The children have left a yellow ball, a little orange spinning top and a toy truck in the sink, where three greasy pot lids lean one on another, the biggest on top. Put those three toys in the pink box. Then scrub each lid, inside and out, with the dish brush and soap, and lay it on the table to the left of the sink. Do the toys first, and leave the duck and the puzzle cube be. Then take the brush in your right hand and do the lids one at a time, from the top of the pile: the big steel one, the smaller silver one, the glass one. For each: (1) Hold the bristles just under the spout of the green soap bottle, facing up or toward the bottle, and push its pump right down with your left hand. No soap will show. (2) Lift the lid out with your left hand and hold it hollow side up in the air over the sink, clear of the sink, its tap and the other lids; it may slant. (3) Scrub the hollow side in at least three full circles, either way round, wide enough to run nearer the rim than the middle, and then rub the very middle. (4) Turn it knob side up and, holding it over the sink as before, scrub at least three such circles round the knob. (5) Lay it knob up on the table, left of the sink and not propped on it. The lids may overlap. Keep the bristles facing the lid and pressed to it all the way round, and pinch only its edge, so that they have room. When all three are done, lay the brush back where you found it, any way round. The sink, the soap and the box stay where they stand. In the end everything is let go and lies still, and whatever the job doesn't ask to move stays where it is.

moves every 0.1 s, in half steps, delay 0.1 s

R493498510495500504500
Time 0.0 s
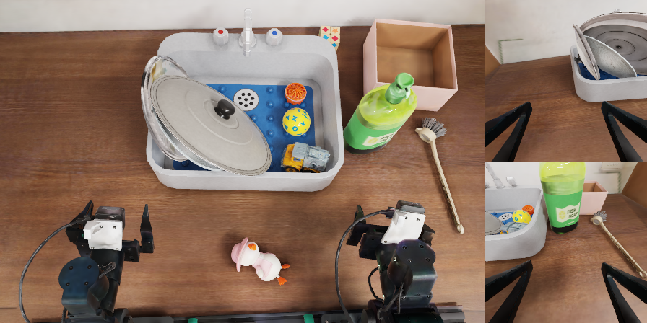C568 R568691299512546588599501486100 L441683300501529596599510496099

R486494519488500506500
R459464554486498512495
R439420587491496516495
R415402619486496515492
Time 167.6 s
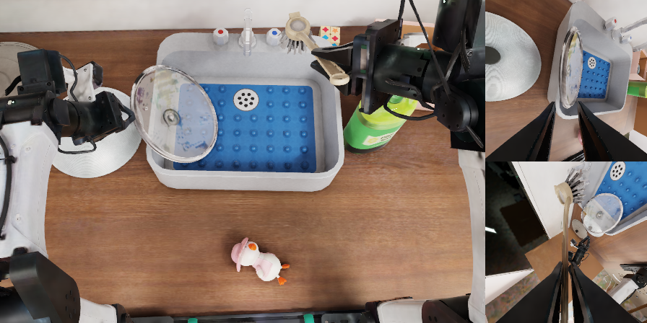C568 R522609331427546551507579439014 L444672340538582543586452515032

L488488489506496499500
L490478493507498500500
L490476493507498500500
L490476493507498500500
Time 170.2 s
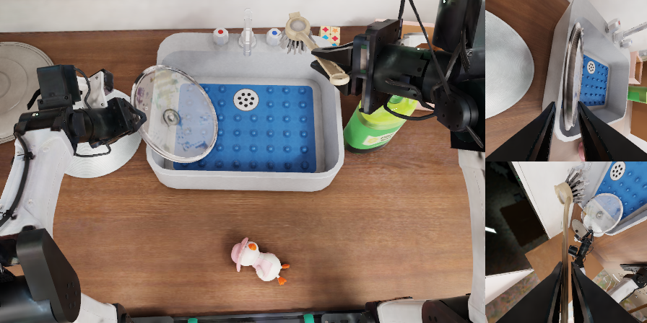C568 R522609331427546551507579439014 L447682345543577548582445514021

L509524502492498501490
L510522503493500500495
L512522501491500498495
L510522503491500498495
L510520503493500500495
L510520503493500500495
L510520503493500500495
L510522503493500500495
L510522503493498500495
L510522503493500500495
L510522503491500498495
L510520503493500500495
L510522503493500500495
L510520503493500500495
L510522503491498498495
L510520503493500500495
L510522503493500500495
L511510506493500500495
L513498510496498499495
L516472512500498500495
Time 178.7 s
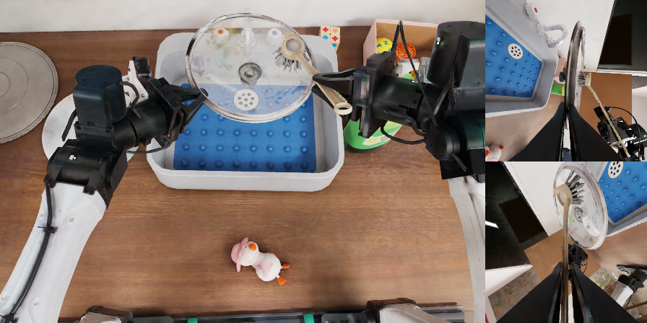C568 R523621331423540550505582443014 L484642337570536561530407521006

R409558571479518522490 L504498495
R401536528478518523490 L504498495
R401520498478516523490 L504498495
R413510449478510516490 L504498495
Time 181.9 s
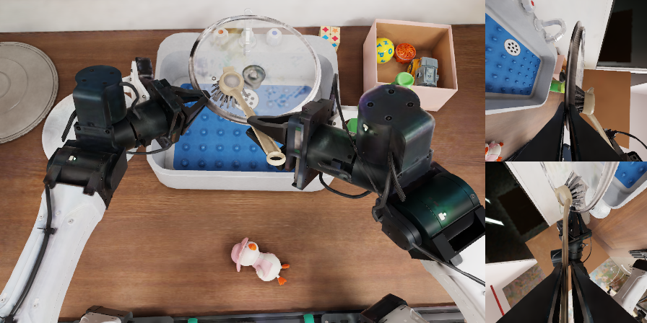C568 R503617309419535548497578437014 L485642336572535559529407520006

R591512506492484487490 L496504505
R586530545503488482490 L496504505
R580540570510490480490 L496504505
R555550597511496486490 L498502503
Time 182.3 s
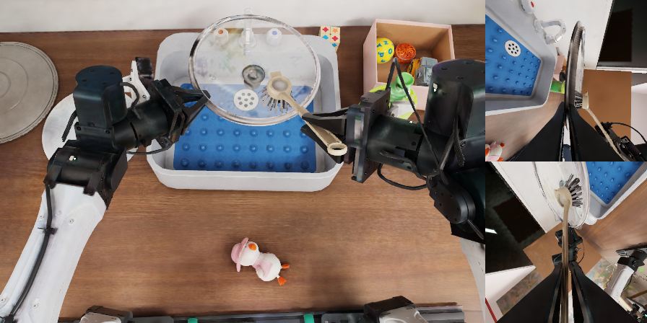C568 R520617312422544545503574433014 L485642336572536560530407519006

R537556613509504492490
R495564619500510500490
R462572614491514508490 L504500498
R428566591485516516490 L504498498
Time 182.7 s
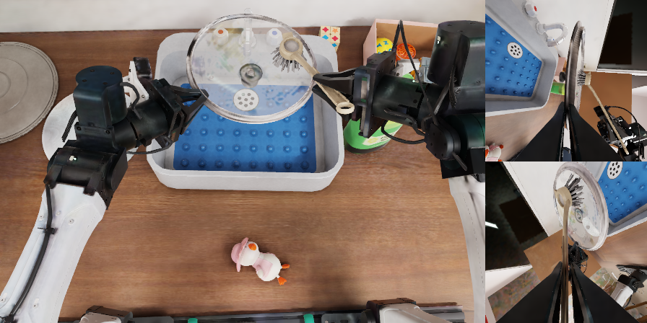C568 R523621331423540550505582443014 L484642337570536561530407521006

R409558571482518521490 L504500498
R401536528478518523490 L502500497
R400522497478516523490 L502500497
R411516448478510516490 L504500498
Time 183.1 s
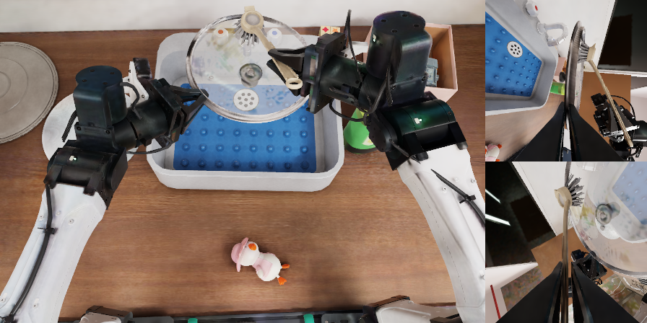C568 R506622341421529554495585447014 L484642337571536561529407522006

R430510414483506510490
R460490410484500501490
R477474418487490498490
R494480458490494497490
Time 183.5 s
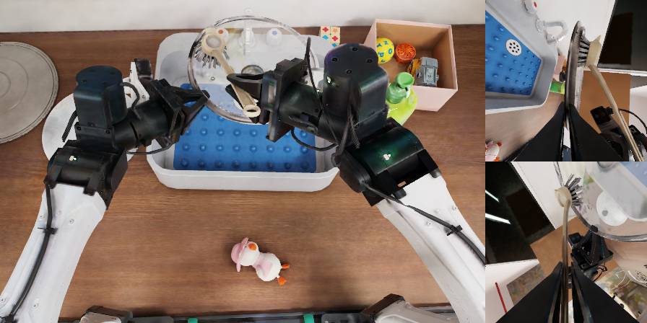C568 R493620329419528551493582444014 L485642336572536560528407522006

R495490476494496501490
R497498488 L498500503
R498498489 L498500503
R498498489 L496502505
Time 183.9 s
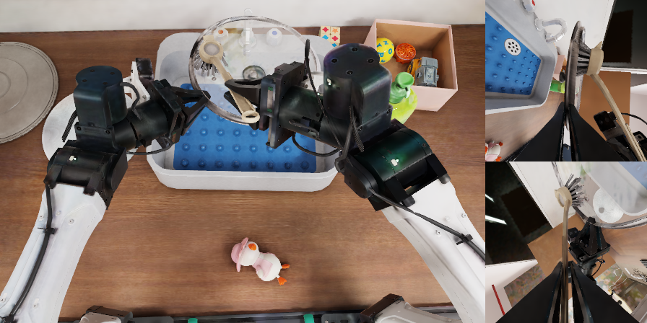C568 R492618325418531549495581441014 L485642336572536559529407521006

R498498489 L496500505
R500498490 L498500503
R499498492
R499500494
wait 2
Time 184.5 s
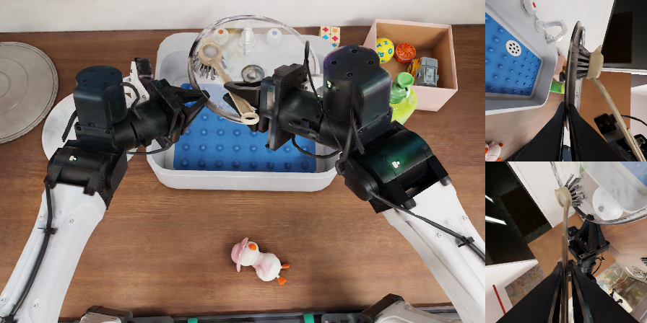C568 R492618324418531549495580440014 L485642336572536560529407521006

hold
hold
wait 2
R507532478506516495490
R515564456513534490490
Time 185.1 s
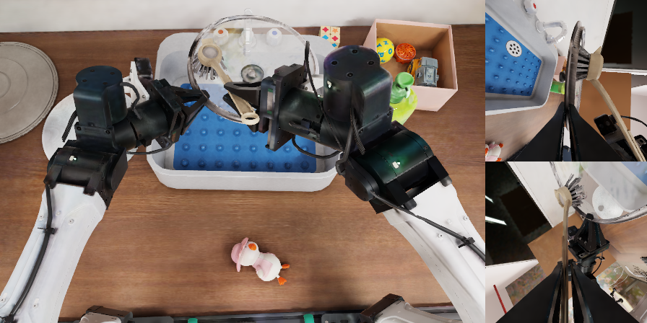C568 R492618324418531548495580440014 L485642336571536560530407521006

R535562434501522488490
R554554435482504487490
R571530476476498492490
R574510501477494498490
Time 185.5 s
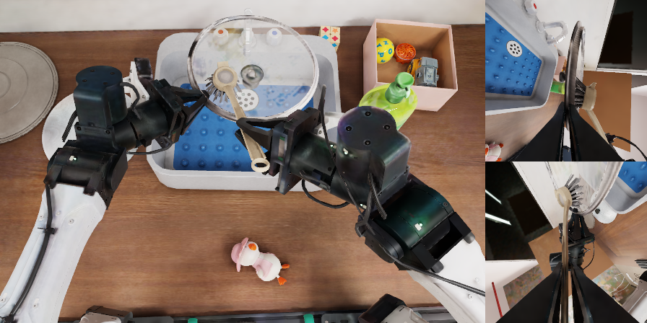C568 R499620310422531555493583444014 L485642336571536560530407521006

R553522545480496500490
R535536577486498499490
R499548584492502497490
R478554582499508494490
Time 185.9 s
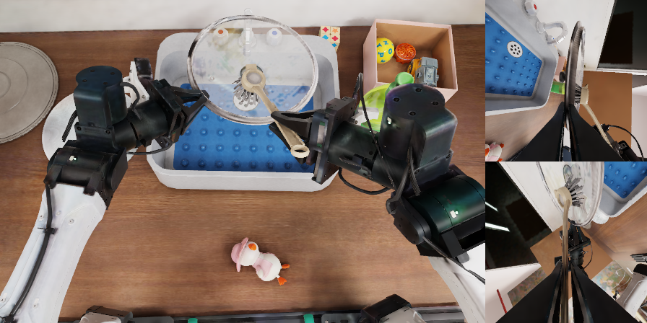C568 R508621315422534552492578438014 L484643337571537561530407521006

R470554563498510493490 L504496498
R473552542495510494490 L505496496
R505534516492508494490 L505496496
R533520500494506495490 L504498498
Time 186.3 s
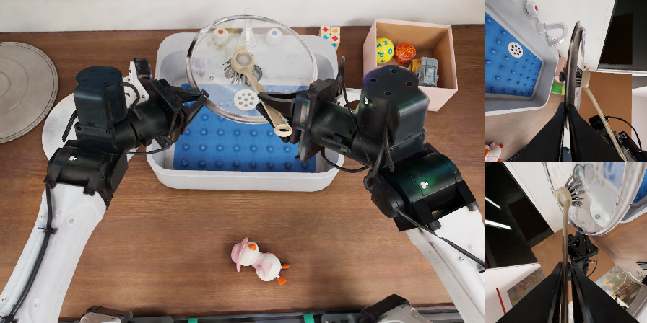C568 R504622322422531554492580441014 L484643337570537561530407522006

R550512493492504494490 L504498498
R556506492490504493490 L500498500
R533514510492506494490 L496500505
R510524523492508494490 L495500506
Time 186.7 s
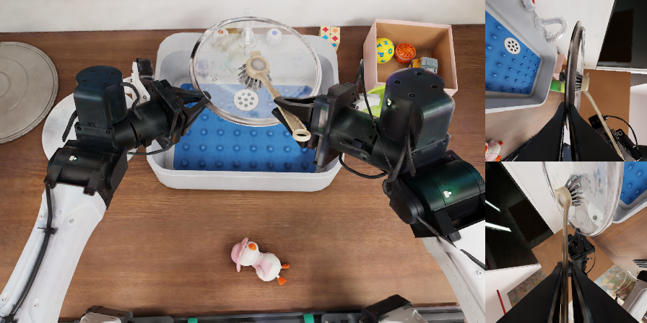C568 R510621319423534554492579439014 L485642336573536559529407521006

R479544527491508496490 L495500506
R460560533490510497490 L495500506
R455558526491508496490 L496500505
R464554518491506496490
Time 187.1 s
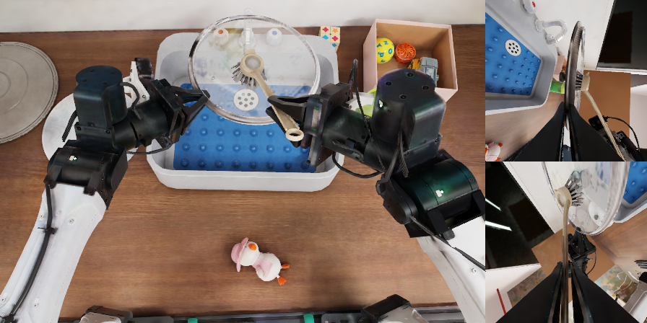C568 R507621320422532554492580440014 L485642336572536560529407521006

R500542517489504494490
R527534518488502496490
R530514523488502496490
R524494531489504494490
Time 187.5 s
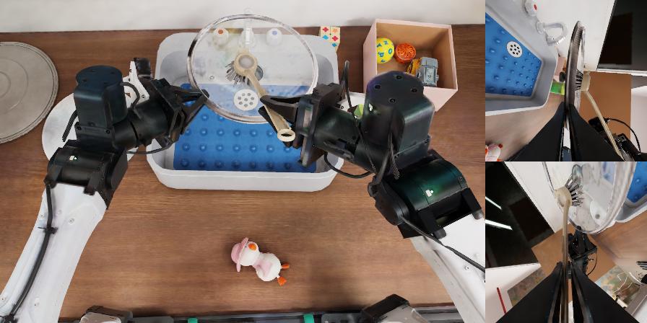C568 R506622321422532554491580441014 L484643337571536560529407521006

R513462530494504495490 L501496498
R508438529497504498490
R518444523505508496490 L497494498513500510495
R527456521511510496490 L495498494526502519495
